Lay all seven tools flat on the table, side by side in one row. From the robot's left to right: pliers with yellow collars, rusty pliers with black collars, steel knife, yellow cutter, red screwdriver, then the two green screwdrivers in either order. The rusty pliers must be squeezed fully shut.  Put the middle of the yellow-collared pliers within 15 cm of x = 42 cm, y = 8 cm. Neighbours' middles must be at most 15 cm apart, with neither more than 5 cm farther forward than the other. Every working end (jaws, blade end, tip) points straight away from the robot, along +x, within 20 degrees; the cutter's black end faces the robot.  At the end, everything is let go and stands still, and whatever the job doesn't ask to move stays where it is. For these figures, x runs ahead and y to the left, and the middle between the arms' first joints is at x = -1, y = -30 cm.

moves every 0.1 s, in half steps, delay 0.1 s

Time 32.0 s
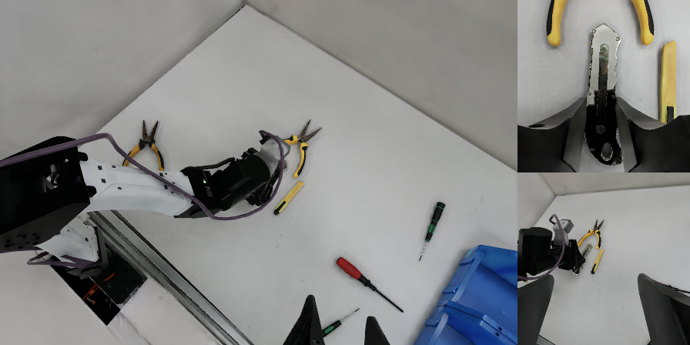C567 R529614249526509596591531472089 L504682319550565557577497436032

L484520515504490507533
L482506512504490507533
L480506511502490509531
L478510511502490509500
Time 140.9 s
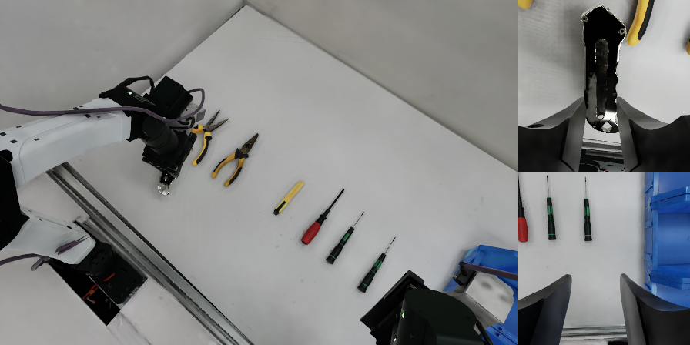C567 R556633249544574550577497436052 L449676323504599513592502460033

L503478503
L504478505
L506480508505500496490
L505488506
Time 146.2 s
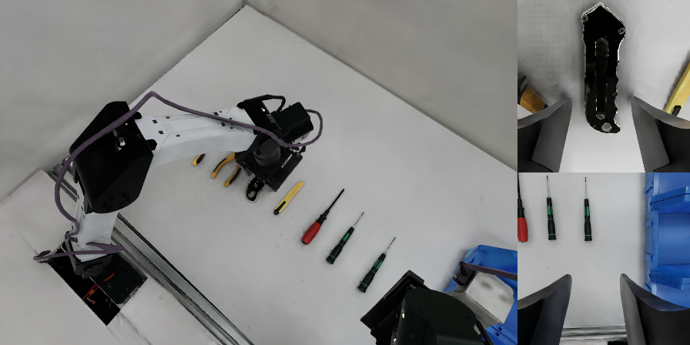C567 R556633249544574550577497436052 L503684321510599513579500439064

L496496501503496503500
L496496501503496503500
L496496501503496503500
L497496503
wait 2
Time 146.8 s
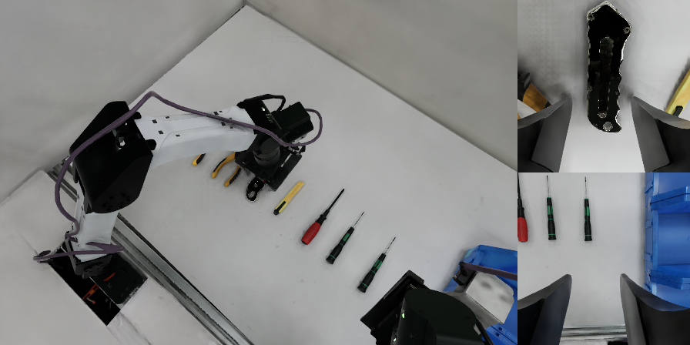C567 R556633249544574550577497436052 L502683322509599514580501440064

hold
hold
hold
L502478499
L502458499
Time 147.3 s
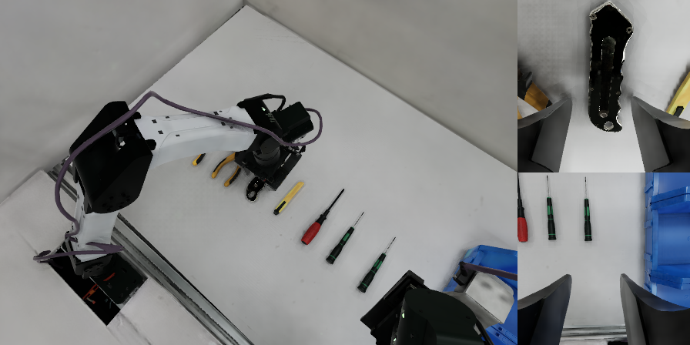C567 R556633249544574550577497436052 L502683322508599514580502440064

L492424496503500497500
L477398493505500496500
L439388482511500491500
L414382480519500485500
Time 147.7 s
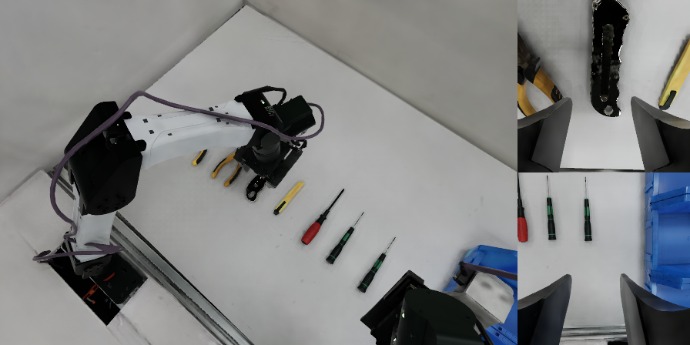C567 R556633249544574550577497436052 L501676321508599515580502440064

L399404477520500484500
L400432481520500486500
L418460492518502488500
L443486500513502494500
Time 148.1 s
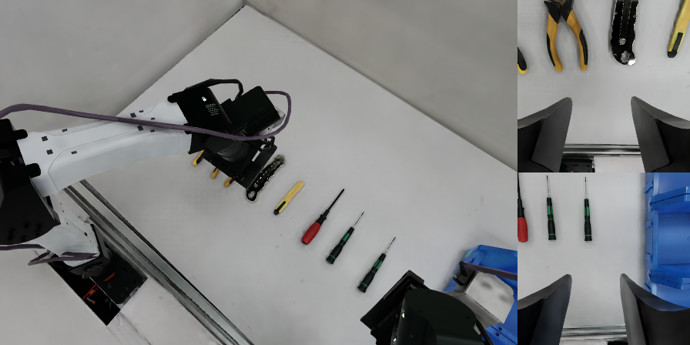C567 R556633249544574550577497436052 L486658315517596524581501441064

L457488507512504493500
L465488508514504491500
L464488506512504493500
L467486507514504491500
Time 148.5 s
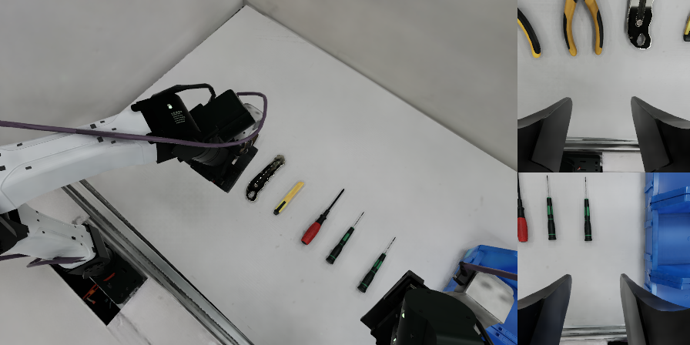C567 R556633249544574550577497436052 L478656313519594528581501441064

L476486509511504491500
L478494508509504495500
L481498508507502496500
L482498507507502496500
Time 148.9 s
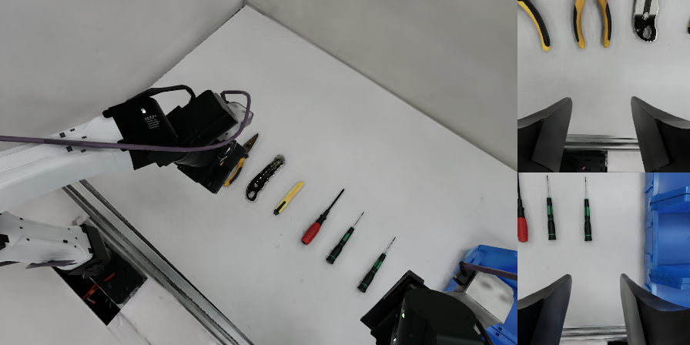C567 R556633249544574550577497436052 L475653313522593531581501441064

L479500506507502496500
L479498506507502496500
L486500509507504496500
L492502509506504498500
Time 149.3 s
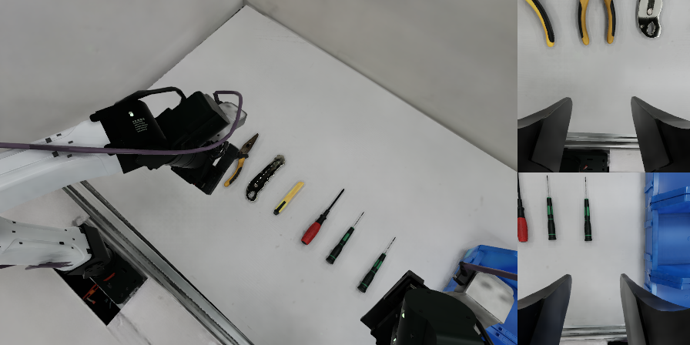C567 R556633249544574550577497436052 L473652312523592533581501441064

L495506509
L495508509
L495508509
L496508508
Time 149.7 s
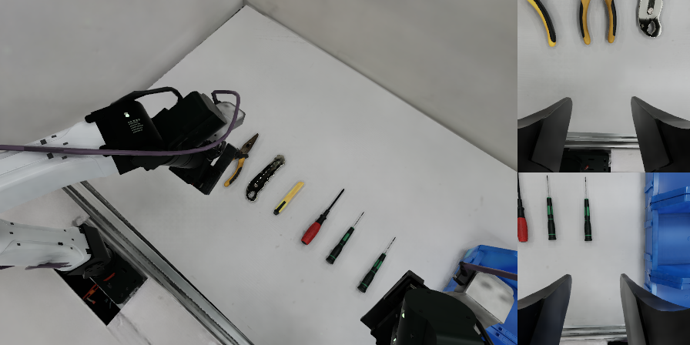C567 R556633249544574550577497436052 L472652312523592533580501441064

L499504508
L504500507
L505498506
L503498503
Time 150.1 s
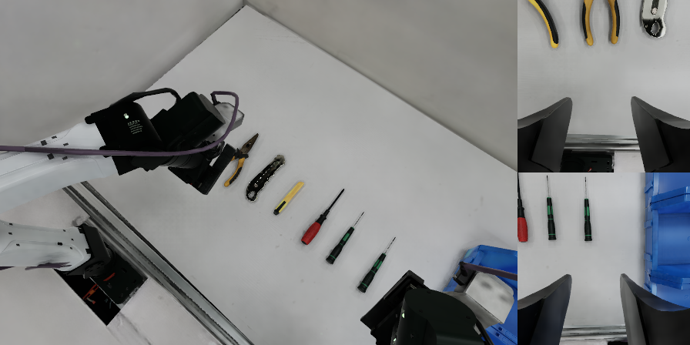C567 R556633249544574550577497436052 L472653313524591534580502440064

hold
hold
hold
hold
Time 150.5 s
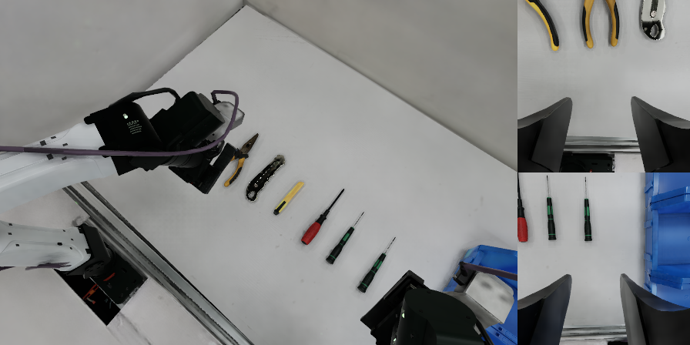C567 R556633249544574550577497436052 L472653314524591534580501440064

hold
hold
hold
hold
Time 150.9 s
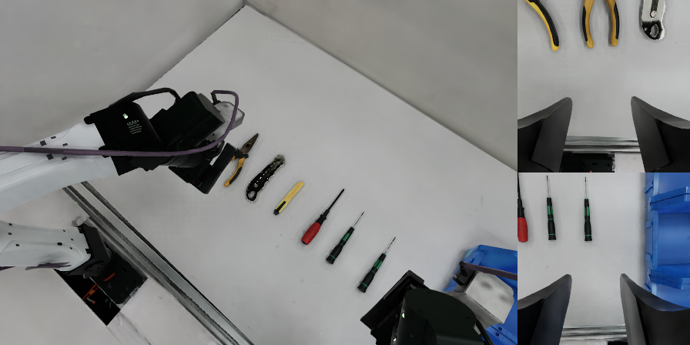C567 R556633249544574550577497436052 L472653314524591534580501440064

hold
hold
hold
hold
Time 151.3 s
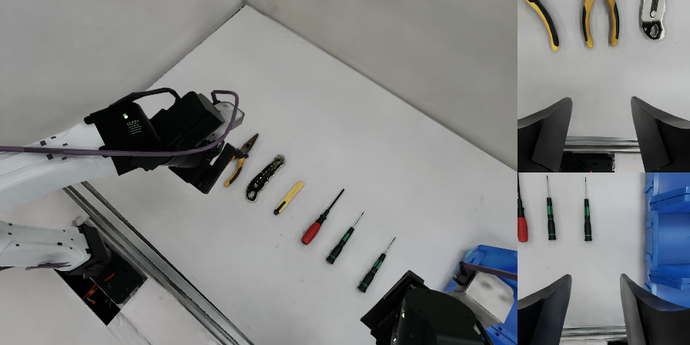C567 R556633249544574550577497436052 L472653314524591534580501440064

hold
hold
hold
hold
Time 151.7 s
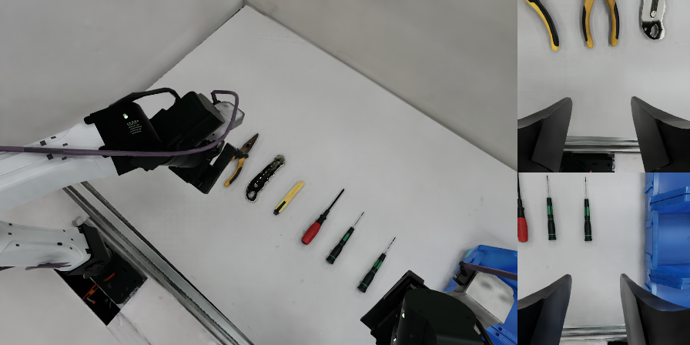C567 R556633249544574550577497436052 L472653314524591534580501440064

done
